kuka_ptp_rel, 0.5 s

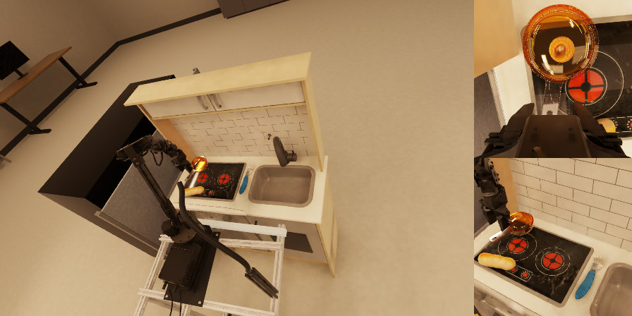R joints 34 28 13 1 47 38, 292 193 136, 1 1 -100, -10 -99 -1, 39. Camera -208 -498 837, 56 45 -70, 27 -89 -36

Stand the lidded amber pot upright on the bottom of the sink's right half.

PTP_REL {A1 0.01, A2 1.30, A3 0.10, A4 -0.02, A5 -1.88, A6 7.27}
GRIP(40.1)
